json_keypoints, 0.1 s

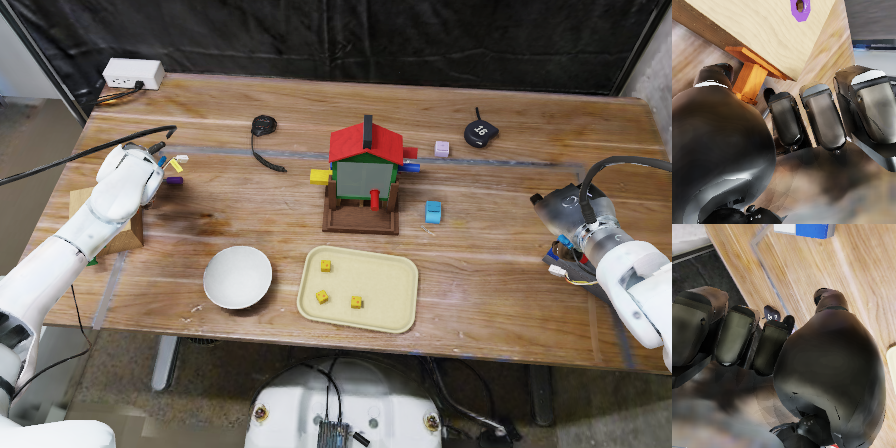R 438 -325 239, 28 -22 -93, -96 -15 -26, 35, tips 3 -135 244, 3 -179 244, 13 -139 144, 30 -147 140, 45 -146 122. L 601 468 57, -14 48 -86, 96 29 1, 39, tips -42 134 240, -42 182 240, -17 145 149, 0 151 138, 18 158 128. Camera 38 19 900, 52 2 -86, 4 -100 0
{"right": {"points": [403.7, -298.2, 350.7, 464.0, -320.6, 245.7, 411.3, -328.7, 231.7], "thumb": [2.8, -135.0, 244.1], "index": [3.1, -179.4, 244.3], "middle": [12.8, -139.4, 143.8], "ring": [29.6, -146.9, 139.5], "little": [45.4, -145.9, 122.3]}, "left": {"points": [617.9, 409.9, 160.1, 629.1, 476.5, 56.7, 572.8, 459.4, 56.3], "thumb": [-42.4, 134.2, 239.7], "index": [-42.0, 182.2, 239.6], "middle": [-16.8, 145.1, 148.8], "ring": [-0.3, 151.4, 137.6], "little": [18.2, 157.9, 127.7]}}

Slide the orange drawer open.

{"right": {"points": [403.9, -298.5, 350.8, 464.7, -320.7, 246.0, 411.2, -328.9, 231.6], "thumb": [2.9, -135.5, 243.9], "index": [3.2, -179.0, 244.2], "little": [45.3, -146.0, 122.2]}, "left": {"points": [616.7, 409.5, 155.9, 614.9, 472.4, 52.4, 583.0, 462.7, 52.5], "thumb": [-36.4, 146.4, 235.2], "index": [-37.5, 169.9, 235.1], "little": [18.1, 158.0, 127.6]}}
